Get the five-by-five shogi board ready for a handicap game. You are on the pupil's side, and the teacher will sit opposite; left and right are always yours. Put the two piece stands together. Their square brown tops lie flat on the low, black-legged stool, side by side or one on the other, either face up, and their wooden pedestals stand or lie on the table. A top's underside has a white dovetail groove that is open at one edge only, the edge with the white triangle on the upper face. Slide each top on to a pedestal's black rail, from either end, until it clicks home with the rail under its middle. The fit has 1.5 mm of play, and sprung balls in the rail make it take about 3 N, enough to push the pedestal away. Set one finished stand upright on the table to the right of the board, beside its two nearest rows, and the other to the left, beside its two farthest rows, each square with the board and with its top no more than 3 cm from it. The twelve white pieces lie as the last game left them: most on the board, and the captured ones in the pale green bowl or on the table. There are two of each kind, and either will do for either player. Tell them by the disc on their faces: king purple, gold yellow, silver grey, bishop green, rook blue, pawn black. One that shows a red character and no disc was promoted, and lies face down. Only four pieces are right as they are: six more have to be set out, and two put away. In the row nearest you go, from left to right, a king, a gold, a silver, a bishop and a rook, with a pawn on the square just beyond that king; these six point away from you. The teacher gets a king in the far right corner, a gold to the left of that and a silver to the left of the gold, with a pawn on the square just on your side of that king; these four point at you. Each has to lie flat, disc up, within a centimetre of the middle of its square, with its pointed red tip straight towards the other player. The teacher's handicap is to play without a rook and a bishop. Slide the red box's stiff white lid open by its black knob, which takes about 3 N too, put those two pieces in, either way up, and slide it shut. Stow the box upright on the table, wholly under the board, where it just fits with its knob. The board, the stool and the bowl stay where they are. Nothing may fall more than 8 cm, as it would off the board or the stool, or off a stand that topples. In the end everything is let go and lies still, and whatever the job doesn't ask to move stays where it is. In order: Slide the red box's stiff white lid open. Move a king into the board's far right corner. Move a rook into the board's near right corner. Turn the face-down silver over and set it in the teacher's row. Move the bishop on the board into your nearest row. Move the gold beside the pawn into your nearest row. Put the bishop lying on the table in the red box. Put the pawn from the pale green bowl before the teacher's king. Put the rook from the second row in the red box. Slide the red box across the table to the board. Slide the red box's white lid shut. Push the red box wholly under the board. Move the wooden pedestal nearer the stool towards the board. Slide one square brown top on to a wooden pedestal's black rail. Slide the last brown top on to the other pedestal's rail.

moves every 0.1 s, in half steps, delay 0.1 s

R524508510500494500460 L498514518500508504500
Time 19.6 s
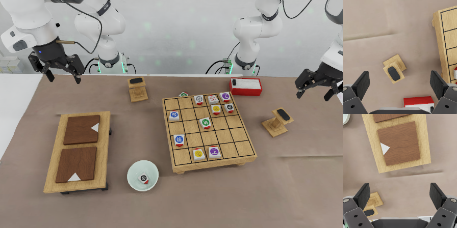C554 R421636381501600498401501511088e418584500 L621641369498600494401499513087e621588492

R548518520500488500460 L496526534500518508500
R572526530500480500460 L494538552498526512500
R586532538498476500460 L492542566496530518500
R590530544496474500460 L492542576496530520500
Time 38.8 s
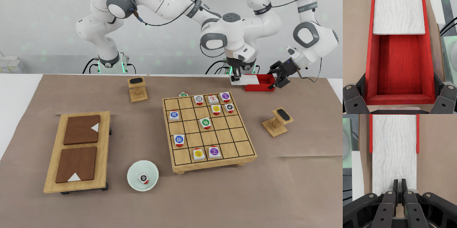C554 R594704457532595498500498400008e462607481 L634714457446584500503501600081e624591546

R446498512
R452498512
R458498510
R462498512
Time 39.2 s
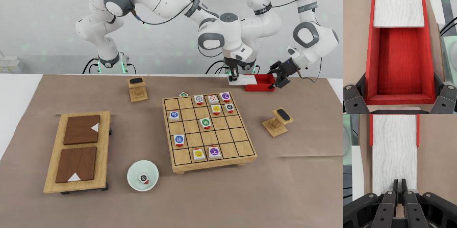C554 R591704457531595498500498400008e461605481 L634714457446584500503501600081e624591546

R466498512
R466498512
R466498512
R468500510
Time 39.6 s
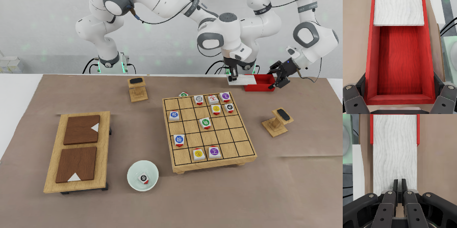C554 R590704457532595499500499400008e460604481 L634714457446584500503501600081e624591546

R474504508
R482506506
R492506506
R500506504
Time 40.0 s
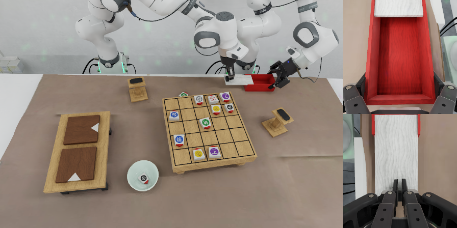C554 R586703458531595499499499400008e457602483 L634714457446584500503501600081e624591546

R506504504
R506504502
R506504502
R506504502
R506504502
R506504500
R506504500
R506504500
R506504500
R514494504 L502500498500500500514
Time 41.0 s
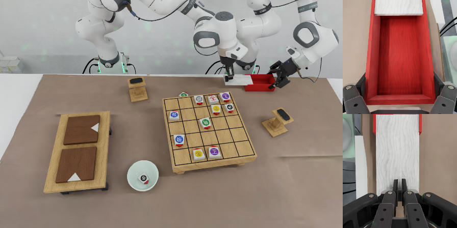C554 R586703458530595499500499400008e457602483 L635714457446584500502501600081e624591546

R520484506 L502500498500500500506
R518454500502502500500 L500502498500500500506
R514424490502506502500 L498502500500500500505
R512426484500506502500 L492506504
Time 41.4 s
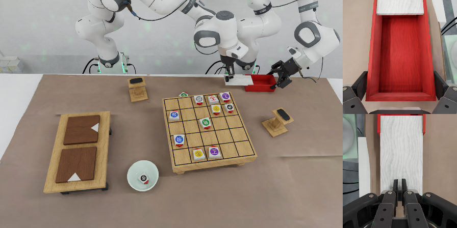C554 R587702460530595500499501400008e457602483 L636713457446584500502502600087e624591545

R500416464498516502540 L490494506
R488414448496524502540 L490480504
R478408434496534504540 L490468504
R480422442496530504529 L490466504
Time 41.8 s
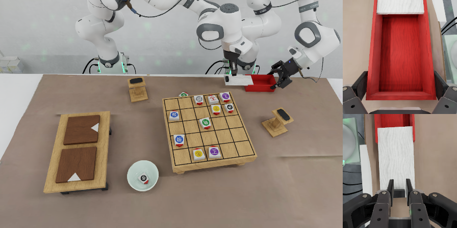C554 R587693456529596500494502400027e456601484 L636713457446584500502501600087e624591545

R476428432496532504517 L490456504
R474436424496536504505 L488448504
R470438414496542504500 L488442506
R466446404496542504500 L488436508
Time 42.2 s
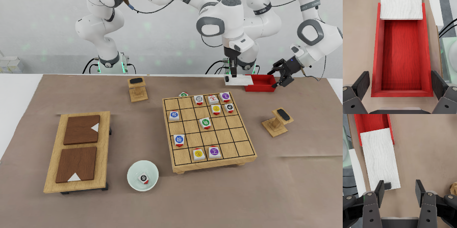C554 R584685448527596496479501402050e454599485 L636709456445584500502501600087e623591547

R466456400496542502500 L488434510
R464464396494542502500 L488434512
R472470418494534502500 L488448512
R472474418494534502500 L488446514
